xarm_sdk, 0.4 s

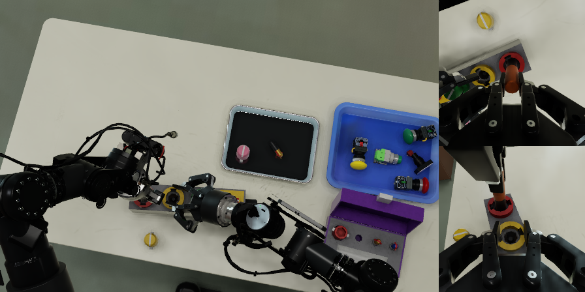R 320 149 110, 15 79 -59, 98 -19 0, 39. L 311 225 139, 2 0 -100, 29 96 1, 23. Camera 135 9 1374, 25 4 -97, 18 -98 0
right.set_servo_cartesian([319.7, 148.5, 110.4, 179.8, -53.9, 79.4])
right.set_gripper_position(378)
left.set_servo_cartesian([310.7, 224.6, 139.1, 179.6, 1.1, 163.2])
left.set_gripper_position(227)

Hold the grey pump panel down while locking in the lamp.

right.set_servo_cartesian([319.7, 148.6, 110.5, 179.9, -53.9, 79.3])
right.set_gripper_position(387)
left.set_servo_cartesian([310.5, 225.1, 122.6, 179.5, 0.9, 163.3])
left.set_gripper_position(80)
